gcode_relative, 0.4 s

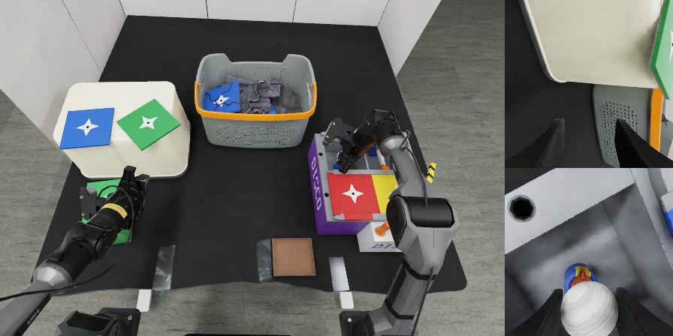R 471 -297 108, 20 8 -98, 88 -46 14, 37. L 321 254 195, 81 -11 -57, 55 -17 82, 36. Camera -4 -7 857, 50 -2 -87, 1 -100 2

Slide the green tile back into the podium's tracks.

T1 G91 G1 X-0.3 Y-2.5 Z-3.5 A0.2 B0.1 C1.0 S26.6
T2 G91 G1 X36.0 Y10.3 Z18.4 A-8.3 B-19.5 C6.9 S36.0
